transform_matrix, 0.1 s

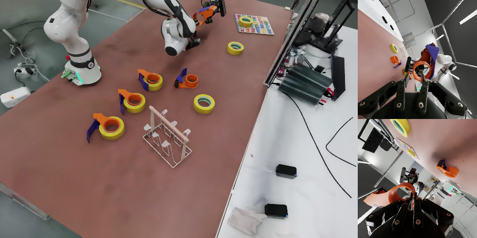R 417 46 233, -3 100 0, -77 -2 -64, 8. L 452 124 229, 4 -100 2, -41 1 91, 42. Camera 851 -1134 873, -22 55 -80, 89 45 6
right matrix: 0.638 -0.769 -0.033 0.417 0.024 -0.024 0.999 0.046 -0.770 -0.638 0.003 0.233; gripper: 0.008
left matrix: 0.912 -0.408 0.035 0.452 0.041 0.005 -0.999 0.124 0.407 0.913 0.022 0.229; gripper: 0.042

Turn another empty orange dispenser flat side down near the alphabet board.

right matrix: 0.643 -0.766 -0.030 0.415 0.016 -0.025 1.000 0.044 -0.766 -0.643 -0.004 0.235; gripper: 0.000
left matrix: 0.931 -0.364 0.020 0.455 0.034 0.032 -0.999 0.094 0.363 0.931 0.042 0.223
